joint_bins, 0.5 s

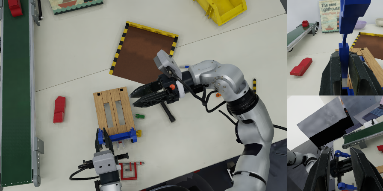R joints -68 -52 19 13 82 61 51, 300 -23 280, 1 100 -7, 86 -5 -50, 25. L joints -13 43 -45 -42 -27 13 53, 290 79 135, 99 -11 2, -11 -99 -1, 10. Camera 78 37 947, 32 -11 -94, -33 -94 0

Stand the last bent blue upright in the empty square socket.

128 128 128 128 128 128 128 81 129 128 127 131 130 124 127 0
